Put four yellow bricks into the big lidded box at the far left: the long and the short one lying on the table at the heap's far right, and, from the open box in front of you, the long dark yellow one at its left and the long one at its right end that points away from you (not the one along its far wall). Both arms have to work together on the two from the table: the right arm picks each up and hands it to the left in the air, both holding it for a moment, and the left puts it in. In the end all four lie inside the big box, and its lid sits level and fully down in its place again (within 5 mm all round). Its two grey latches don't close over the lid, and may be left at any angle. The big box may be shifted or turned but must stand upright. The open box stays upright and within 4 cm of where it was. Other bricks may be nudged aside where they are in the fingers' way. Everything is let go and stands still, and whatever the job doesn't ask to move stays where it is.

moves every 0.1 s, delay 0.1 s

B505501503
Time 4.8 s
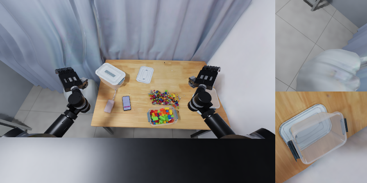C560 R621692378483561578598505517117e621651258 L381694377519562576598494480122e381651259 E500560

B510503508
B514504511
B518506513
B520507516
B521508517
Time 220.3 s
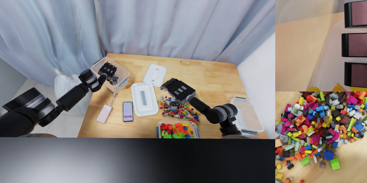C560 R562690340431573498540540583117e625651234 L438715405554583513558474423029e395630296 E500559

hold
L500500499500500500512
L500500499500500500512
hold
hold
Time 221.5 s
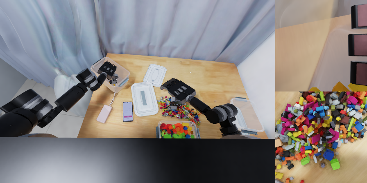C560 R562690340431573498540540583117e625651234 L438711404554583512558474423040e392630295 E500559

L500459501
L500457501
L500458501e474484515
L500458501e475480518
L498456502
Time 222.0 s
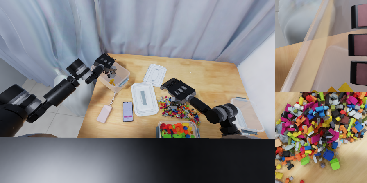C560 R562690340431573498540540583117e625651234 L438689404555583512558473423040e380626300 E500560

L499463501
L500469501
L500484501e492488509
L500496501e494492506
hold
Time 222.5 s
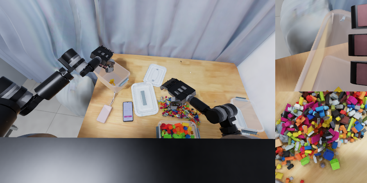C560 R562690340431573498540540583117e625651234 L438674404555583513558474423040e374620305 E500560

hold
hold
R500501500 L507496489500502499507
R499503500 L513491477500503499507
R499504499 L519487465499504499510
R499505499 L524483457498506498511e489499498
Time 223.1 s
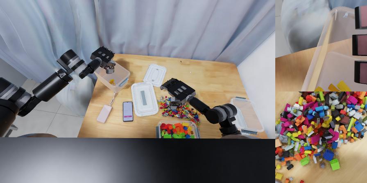C560 R562690340431573498540540583117e625651234 L442671397555583511555473421050e372620304 E500560

R499507500 L525483454498506497512e488498499
R498508499 L524484453499506497511
R498509499 L523491449499508497514
R498509499 L522496446498509497513
R498509499 L520500443497509496515e490506492
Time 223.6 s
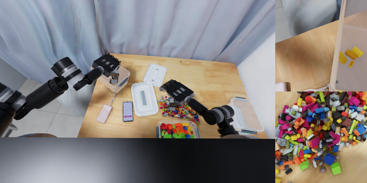C560 R561695340431573498540539583117e625651233 L455664370561580500543468416077e367623301 E500560

R498509499 L519503441498509496513e490506490
R498508499499501501500 L516507444498509497515
R498508499 L515511446498509497511
R498509500 L510520452498507498510
R498509500 L507529457498505498508
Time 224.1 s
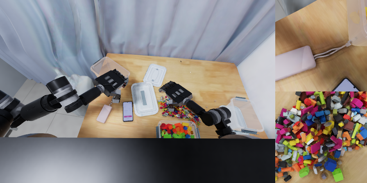C560 R560699339431572498540540582117e625652232 L464668339565575486526462411105e363629292 E500560

R498508499 L503536463499504498507
R498509499 L500541467499503499505e491526456
R498509499 L499540476499502500500e494523457
R499508499 L499539484498502499500
R499508500 L499535496
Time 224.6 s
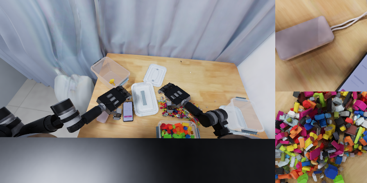C560 R559704339431572498540541582117e625652232 L466687322566573481518460410114e360640275 E500560

R498509500 L498531505e503510480
R498507499 L499529508e505510480
R499506499 L499529507
R499505500 L499523507
R499503500 L500518506
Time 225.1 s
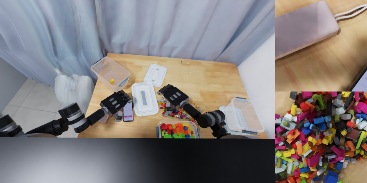C560 R559708339431572498540541582117e625652232 L465704325566573480518459411114e360643267 E500560

L500509503
Le502503494
Le502503494
hold
hold
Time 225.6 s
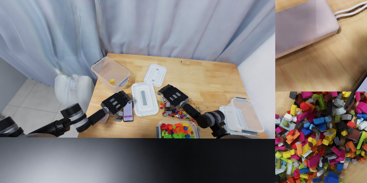C560 R559709339431572498540541582117e625652232 L465707326565573480518459411114e361644265 E500560

hold
R500504500 L500504505
R500507500 L500507510
R500509499500501499500 L500509513
R500511499 L500511515
R499510499 L500511514
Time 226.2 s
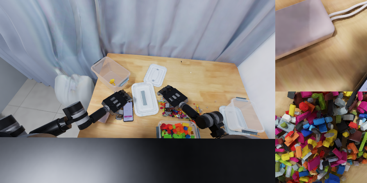C560 R558712339431573499541540582117e624652232 L465711331565573479518459411114e362644267 E500560

R499509500 L500510513e507502500
R498509500 L501508511e507502499
R500500500 L500500500
R500500500 L500500500
R500503500 L500502503
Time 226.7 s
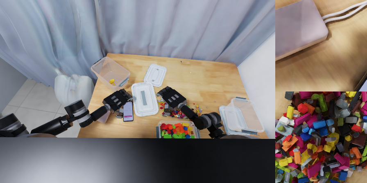C560 R558715339431573499541540582117e624652233 L465712334565573479518459411114e363644269 E500560

L500500501
hold
hold
L501500505
L502501509
L502502508
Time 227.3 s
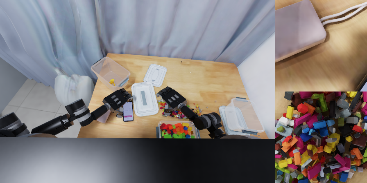C560 R558716339431573499541540582117e624652233 L465713336565573479518459411114e364643270 E500560

L501502506
L501500503
Le502502496
Le502502495
hold
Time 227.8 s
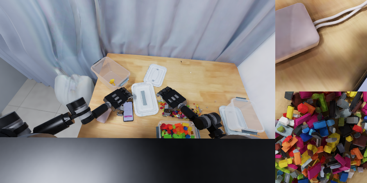C560 R558716339431573499541540582117e624652233 L466713338565573480518459411114e365643271 E500560

hold
hold
R499500500 L500501500
L501502501
R499501500 L502501501
L502501501
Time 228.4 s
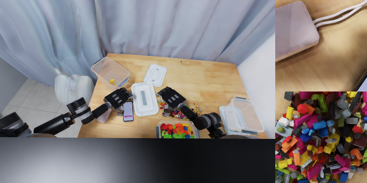C560 R558716339431573499541540582117e624652233 L466714338565573479518459411114e366644270 E500560

L501501501
R499501500 L501501501
L501501501
R499501500 L501501501
L501502501
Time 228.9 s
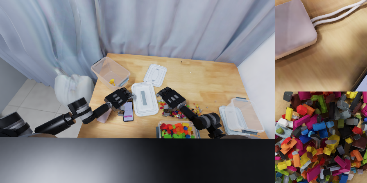C560 R557716339431573499541540582117e623652233 L467714338565573479518459411114e367644270 E500560

R499501500 L501502501
R498501500 L501502500
L501501500
hold
hold
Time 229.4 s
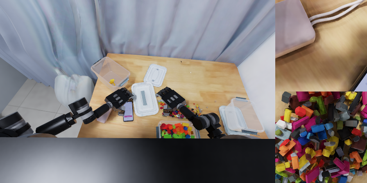C560 R557717339431573499541540582117e623652233 L467715339565573479518459411114e368644270 E500560

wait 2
R499500500 L502500500
R497500499 L503500501
R497500499 L504500501
R497500499 L504500500
R498500499 L502500500
hold
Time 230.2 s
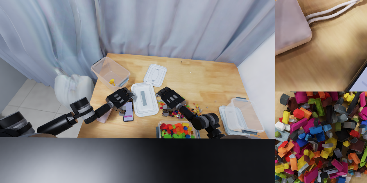C560 R556717339432573499541540582117e622652233 L469715339565573480518459411114e369644271 E500560

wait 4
R498499499 L502498499
R497498498501499501500 L503497499
R497496497 L503494499500499500500
R498494497 L503492498
R499491495 L503490496
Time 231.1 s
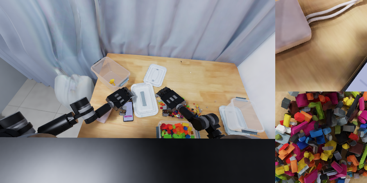C560 R555715338431572499541539583117e622652231 L470713339565573480519459411114e369644271 E500560

R500489494 L502489494
R500490494 L502490494
R500491495 L502491495
R500495497 L501495498
hold
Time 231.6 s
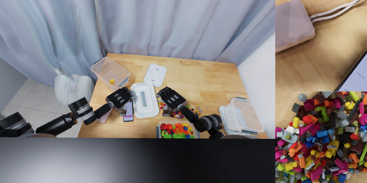C560 R555711335431572499540539583117e621652228 L470709336565573480519459411114e369644271 E500560

hold
hold
R501495499498500500500 L502494499499500500500
R503491497 L503488498497500500500
R505485497497501501500 L505482497497501500500
R506482495495501501500 L506478497497501500500
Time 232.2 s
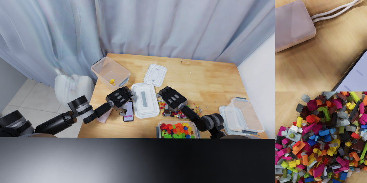C560 R556708334431572497541542581117e621652228 L471705335565573478519456412114e369643274 E500560

R506478496497501501500 L507476498496501500500
R506476496497501501500 L508473498496501501500e502486526
R506473495e502499502 L508469499e502485526
R507469495499501501500e503499501 L507467501500502500500
R508466495500502500500 L507465500
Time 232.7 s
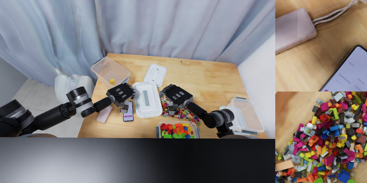C560 R560694331430571494541548578117e620652228 L475691334564572472518451414114e370636285 E500560

R506464495 L508464501500502499500
R505465497500502500500 L507465502e503481525
R505466499 L506465503e504478527
R504467501e501500516 L505466504501502501500
R504469503e502500520 L505468504
